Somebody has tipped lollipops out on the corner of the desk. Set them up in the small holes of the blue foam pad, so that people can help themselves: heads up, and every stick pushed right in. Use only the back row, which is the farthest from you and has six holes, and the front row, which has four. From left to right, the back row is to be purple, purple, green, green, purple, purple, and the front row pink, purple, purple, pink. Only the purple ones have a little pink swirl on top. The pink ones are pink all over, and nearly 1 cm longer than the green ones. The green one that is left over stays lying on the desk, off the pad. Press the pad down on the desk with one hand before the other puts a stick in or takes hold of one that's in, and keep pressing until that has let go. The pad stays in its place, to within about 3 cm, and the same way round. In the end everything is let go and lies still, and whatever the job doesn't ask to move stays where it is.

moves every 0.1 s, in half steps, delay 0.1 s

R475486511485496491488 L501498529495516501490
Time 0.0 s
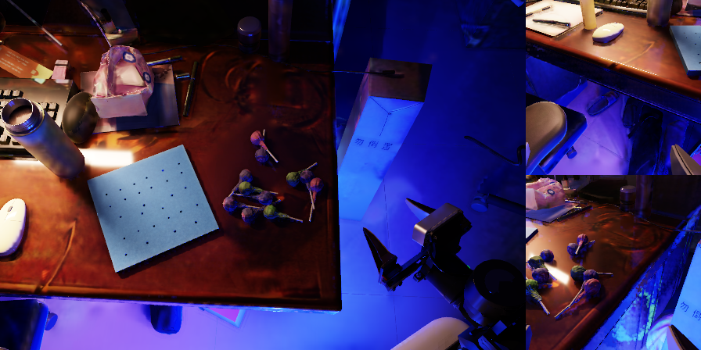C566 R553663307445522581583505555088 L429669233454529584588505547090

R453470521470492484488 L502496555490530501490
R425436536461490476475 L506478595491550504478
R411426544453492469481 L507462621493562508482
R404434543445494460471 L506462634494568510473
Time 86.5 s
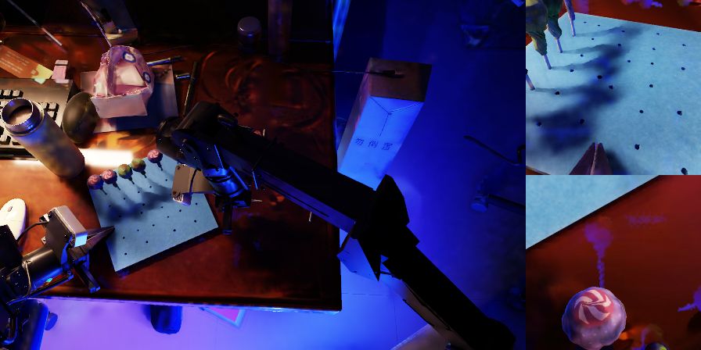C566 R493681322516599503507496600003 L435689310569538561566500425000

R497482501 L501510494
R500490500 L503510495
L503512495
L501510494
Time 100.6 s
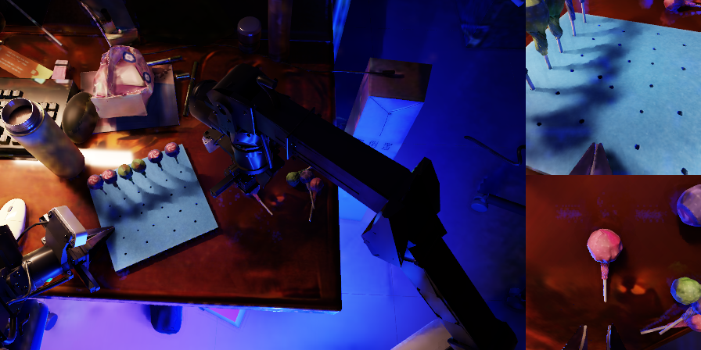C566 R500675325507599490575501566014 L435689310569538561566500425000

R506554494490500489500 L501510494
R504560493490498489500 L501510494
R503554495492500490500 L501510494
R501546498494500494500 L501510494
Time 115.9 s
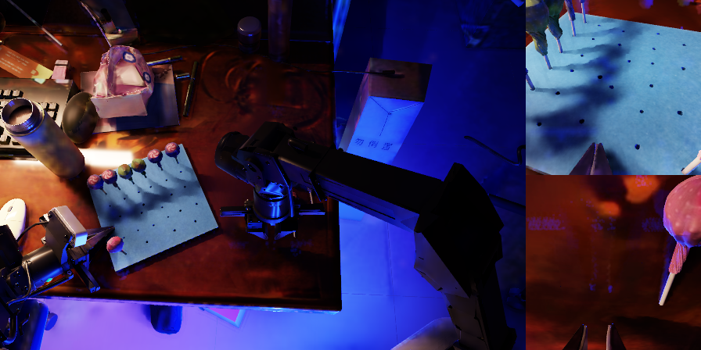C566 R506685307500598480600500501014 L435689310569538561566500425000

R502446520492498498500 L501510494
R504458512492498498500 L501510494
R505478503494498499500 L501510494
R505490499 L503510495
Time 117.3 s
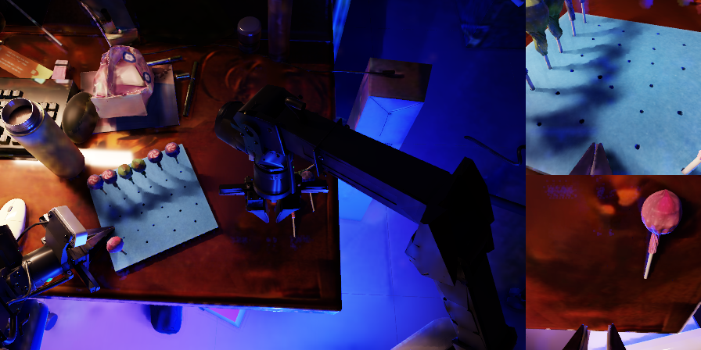C566 R508676311501597475600499502014 L435689310569538561566500425000

R522494513 L501510494
R517494510502496501500 L501510494
R515496509 L501510494
R518496509 L503510495
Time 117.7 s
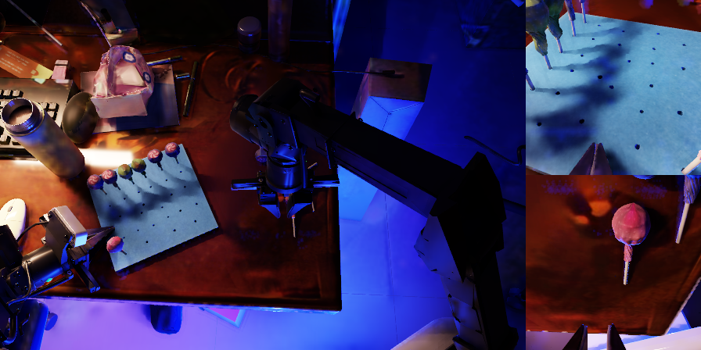C566 R512676313501597474600500503014 L435689310569538561566500425000

R520496510 L503510495
R518496509 L501510494
R518496509 L501510494
R515496507 L501510494
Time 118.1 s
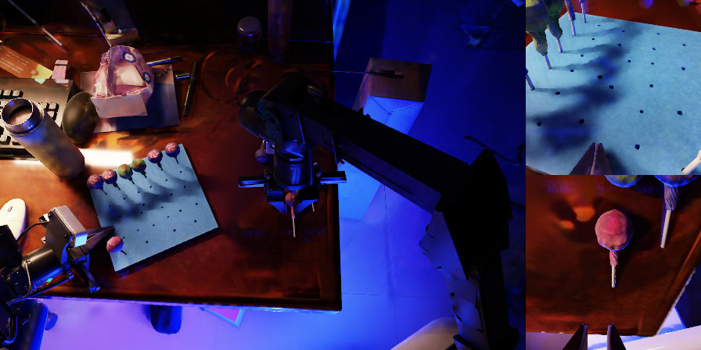C566 R515676314501596473600500503014 L435689310569538561566500425000

R509496505 L501510494
R504496505 L501510494
R502496504 L503510495
R502496504 L503510495
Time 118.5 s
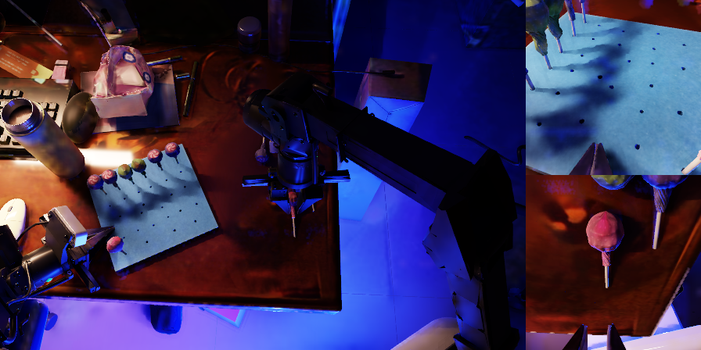C566 R516676314501596473600500504014 L435689310569538561566500425000

R502498504 L501510494
L501510494
L501510494
L501510494
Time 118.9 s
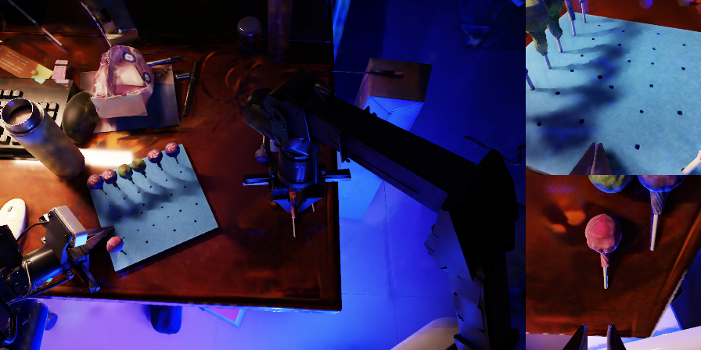C566 R516675315501597474600500504014 L435689310569538561566500425000

L501510494
R502516501 L503510495
R503534499 L503510495
R502552501500498500500 L501510494
R501560503 L501510494
R500558504 L501510494
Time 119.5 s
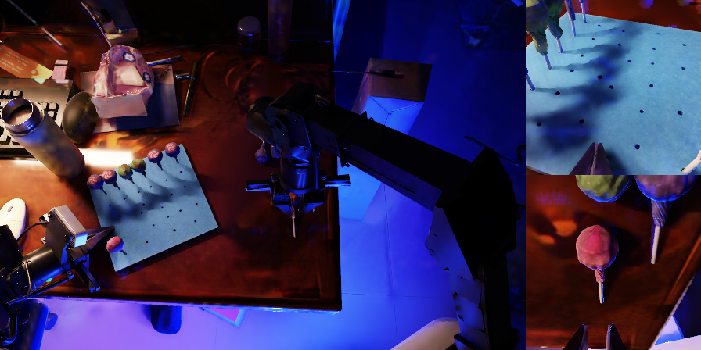C566 R517681315501597475600500504014 L435689310569538561566500425000

R499552502 L501510494
R499536502 L501510494
R499526502 L503510495
R499516502498500499485 L503510495
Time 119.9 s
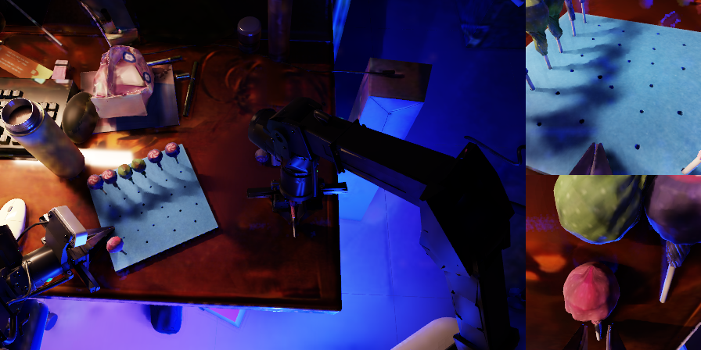C566 R517689315501597475600500505014 L435689310569538561566500425000

R500510500498500499485 L501510494
R500494500498500499495 L501510494
R500480500 L501510494
R501458503 L503510495
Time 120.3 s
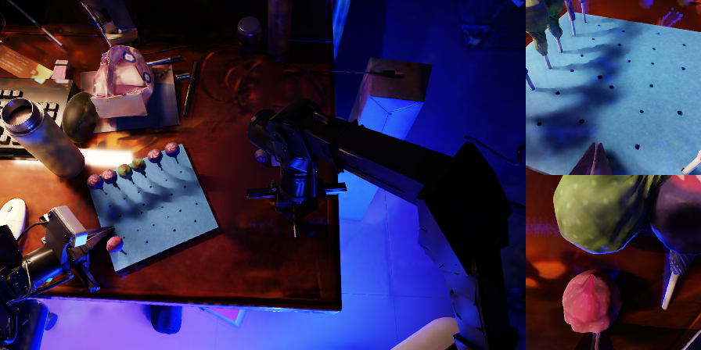C566 R517689315501597475600500505002 L435689310569538561566500425000

R501442503 L501510494
R501446503 L501510494
R502458501 L501510494
R503480499 L503510495
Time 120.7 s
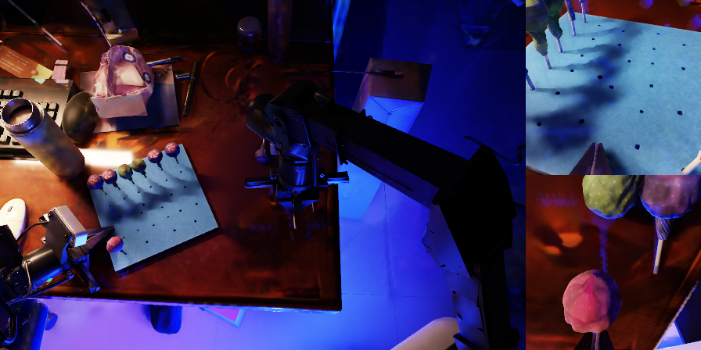C566 R517680316501597475600500505002 L435689310569538561566500425000

R503492499 L503510495
L501510494
L501510494
L501510494
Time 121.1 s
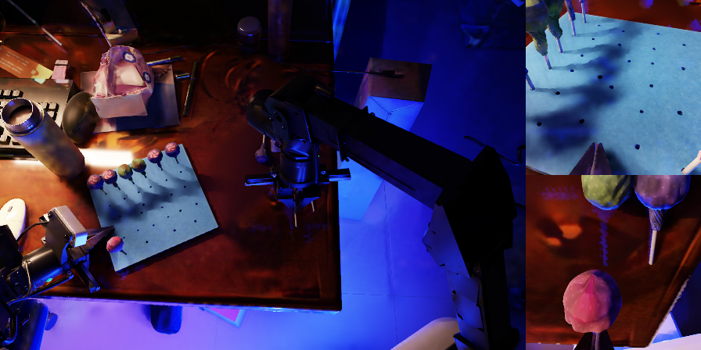C566 R517678316501597475600500505002 L435689310569538561566500425000

L501510494
L501510494
L503510495
R489494498509490508498 L503510495
R477486496518478517498 L501510494
R456472495535462531498 L501510494
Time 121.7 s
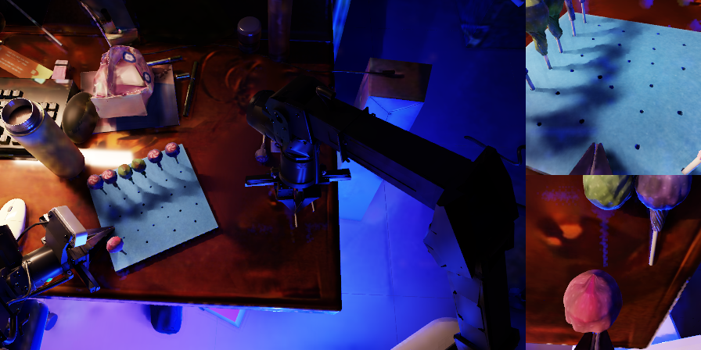C566 R517678316500597476600501508002 L435689310569538561566500425000

R439462496548452540498 L501510494
R427458498559446545498 L501510494
R423458500566446546498 L501510494
R417464502570450547498 L501510494
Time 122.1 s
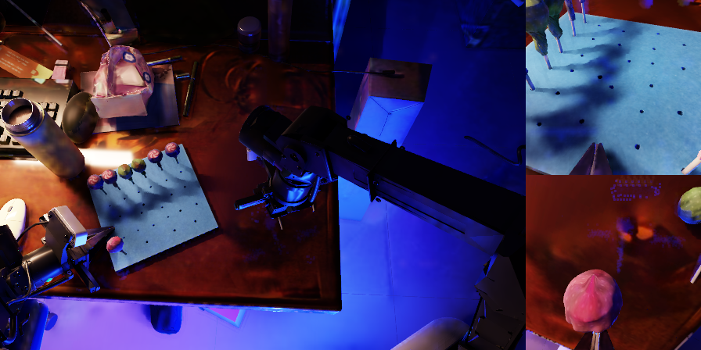C566 R507672313482598502590516539002 L435689310569538561566500425000

R412470503573454549498 L503510495
R407480503577460551498 L503510495
R403486502579466554498 L501510494
R395494505580476557498 L501510494
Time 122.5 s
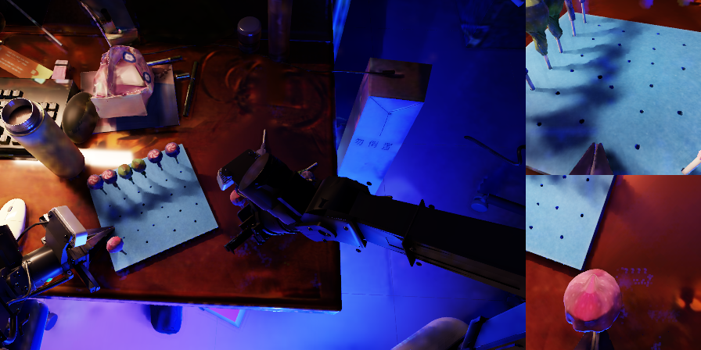C566 R494671310452582531570514570002 L435689310569538561566500425000

R391496507580482562498 L501510494
R403502519559490549498 L501510494
R420504529538496534498 L501510494
R443500533520500521498 L501510494
